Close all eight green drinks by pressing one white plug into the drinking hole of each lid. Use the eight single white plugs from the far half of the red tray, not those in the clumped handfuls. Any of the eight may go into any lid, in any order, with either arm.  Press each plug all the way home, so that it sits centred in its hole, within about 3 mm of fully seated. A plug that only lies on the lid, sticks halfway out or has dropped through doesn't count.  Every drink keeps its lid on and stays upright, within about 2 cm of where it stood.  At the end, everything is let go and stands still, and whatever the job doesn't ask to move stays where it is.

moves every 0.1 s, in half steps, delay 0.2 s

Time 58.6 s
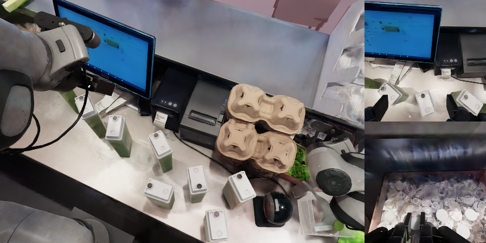C563 R615712345531572562590499456017e636600217 L448629346517588543592501461089e408579201

R496500501501500502483
R496500501
R496500501
R496500501
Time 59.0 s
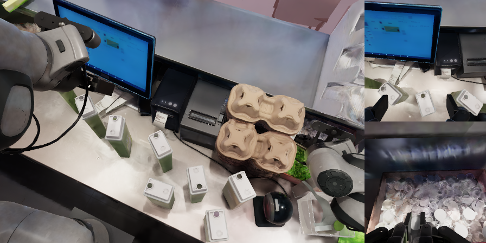C563 R616712345531572562589500455017e637601216 L448629346517588543592501461089e408579201

hold
hold
hold
hold
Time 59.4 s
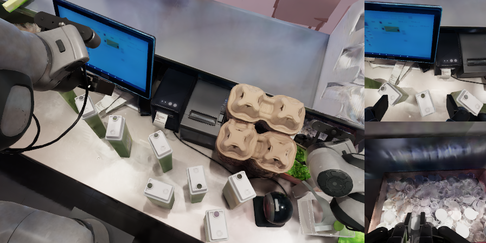C563 R615712345530572563590501455017e637601215 L448629346517588543592501461089e408579201

hold
R496492501
R494486502
R491474493501494497490
R493464481503492497490
R492448462503490497490
R493438443503490497490
R488424419500500496490
